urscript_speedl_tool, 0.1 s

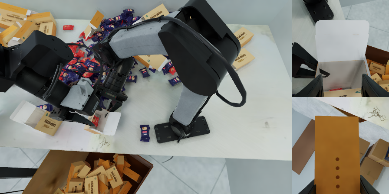R -148 464 169, -45 48 -75, 84 51 -17, 40. L -146 406 143, 57 79 -22, -30 -5 -95, 45. Camera 599, -1 90 44, 100 1 0

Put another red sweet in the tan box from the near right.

speedl(in_tool([0.000, 0.000, 0.000, 0.00, 0.00, 0.00]), a=5) # right
rq_move(155) # right
speedl(in_tool([-0.061, -0.038, -0.059, 0.21, -0.16, -0.65]), a=5) # left
rq_move(136) # left
